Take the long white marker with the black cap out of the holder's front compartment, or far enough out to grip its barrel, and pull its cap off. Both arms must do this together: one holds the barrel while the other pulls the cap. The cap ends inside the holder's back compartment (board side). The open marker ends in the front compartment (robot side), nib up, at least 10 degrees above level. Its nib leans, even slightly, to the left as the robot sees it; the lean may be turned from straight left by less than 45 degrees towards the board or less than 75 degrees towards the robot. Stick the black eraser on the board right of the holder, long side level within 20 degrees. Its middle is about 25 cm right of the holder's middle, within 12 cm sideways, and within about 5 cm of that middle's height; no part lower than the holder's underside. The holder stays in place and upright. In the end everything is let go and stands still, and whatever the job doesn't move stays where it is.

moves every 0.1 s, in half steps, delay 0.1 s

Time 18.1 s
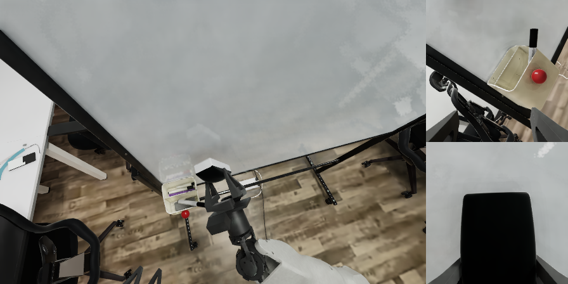C563 R505610284458474587582448524052e614681205 L462643227534500594557580480060e426704087 E500516

R538540515507502477490
R536552513509500471490
R525542506507500477490
R536542513507502477490
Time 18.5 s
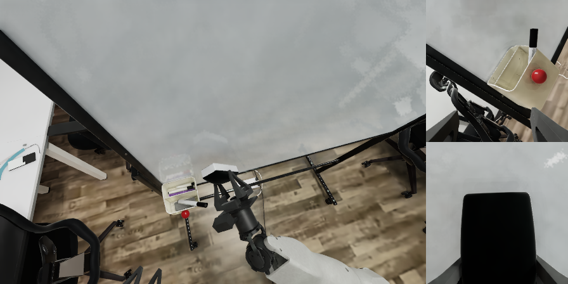C563 R510620285453478586571433521052e628678205 L462643227534500594557580480060e426704087 E500516

R538548513510502474490
R526540510507500479490
R534542514507502477490
R534550512509502471490
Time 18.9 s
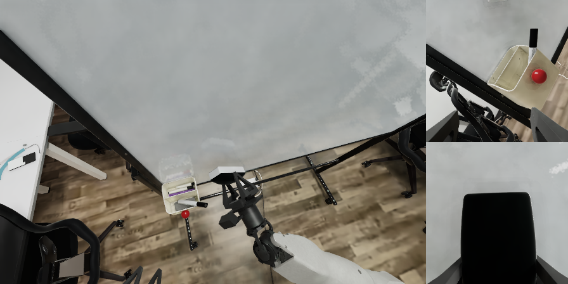C563 R516629287451481585559421517052e638674203 L462643227534500594557580480060e426704087 E500516

R527540508507500477490
R534540512507502477490
R534546512511500472490
R526536510507500479490
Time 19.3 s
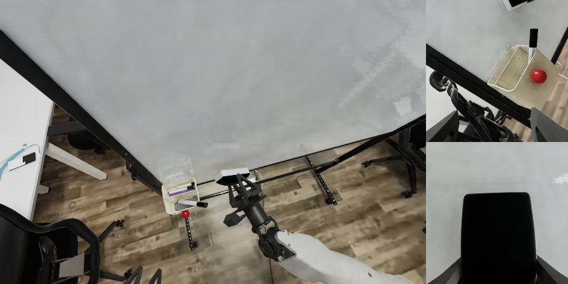C563 R520640289447486584543411512052e647671202 L462643227534500594557580480060e426704087 E500516

R534540512507502479490
R534548512511502472490
R526540510507500477490
R533542516506502477490
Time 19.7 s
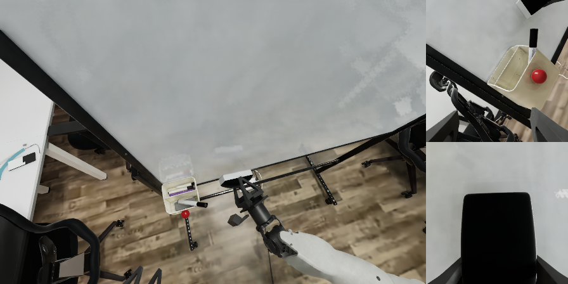C563 R525650290445491583526404508052e653667200 L462643227534500594557580480060e426704087 E500516

R534546514508502473490
R530534513507502479490e521496489
R524532522506502483490e512500493
R516528526506500485490
